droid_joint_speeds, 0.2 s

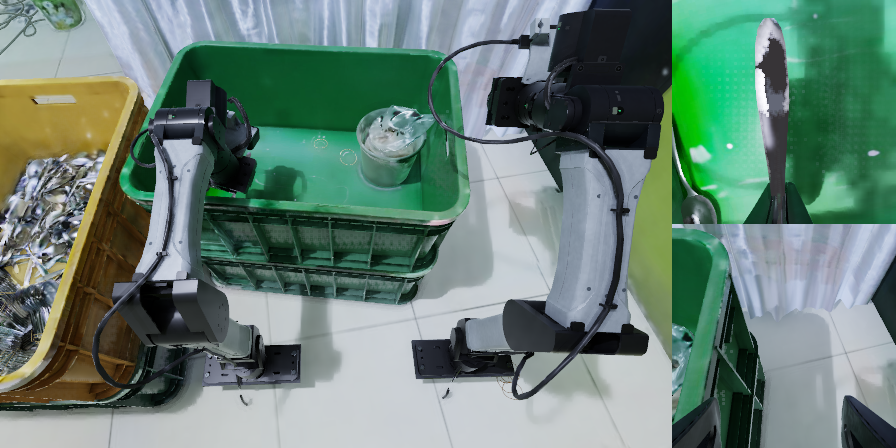R joints -4 81 117 -75 0 0, 330 -254 522, 78 -6 -62, -8 -100 0, 59. L joints 1 86 95 -81 0 19, 312 232 346, 31 0 -95, -30 -95 -10, 5. Camera -120 33 941, 48 0 -87, -3 -100 -2

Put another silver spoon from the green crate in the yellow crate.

[0.00, 0.00, 0.00, 0.00, 0.00, 0.00, 0.39, -0.02, -0.06, 0.03, 0.00, -0.02, -0.02, 1.00]
